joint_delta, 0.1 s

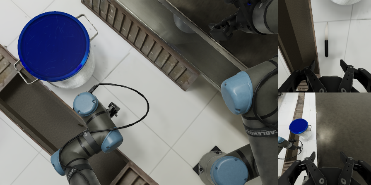R joints -109 -74 -78 -92 98 -18, 377 -433 568, 48 -2 -88, -1 -100 2, 87. L joints -99 -102 -113 -66 88 -13, 433 -9 81, -17 -1 -99, 7 -100 0, 88. Camera 282 -38 1436, 11 -11 -99, -69 -73 0

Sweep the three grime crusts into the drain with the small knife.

done
